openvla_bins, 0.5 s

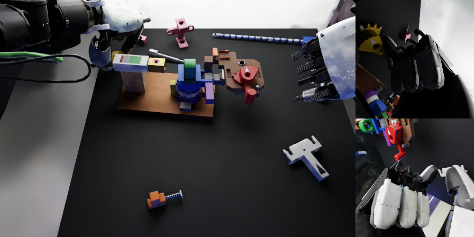R 223 -38 465, 0 69 72, 99 -12 11, 14, tips 40 92 66, 43 52 70, 23 74 4, 38 72 -9, 49 71 -26. L -130 -132 630, 23 67 71, 61 -67 43, 32, tips 34 -101 75, 34 -42 77, 17 -76 7, 31 -76 -4, 42 -80 -24. Camera 463, -3 -56 -83

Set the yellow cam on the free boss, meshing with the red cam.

128 128 128 128 128 128 52 128 128 128 128 128 128 128 128 128 128 128 128 128 128 128 128 113 105 128 128 128 0 128 128 128 128 128 128 128 128 128 128 128 128 128 128 128
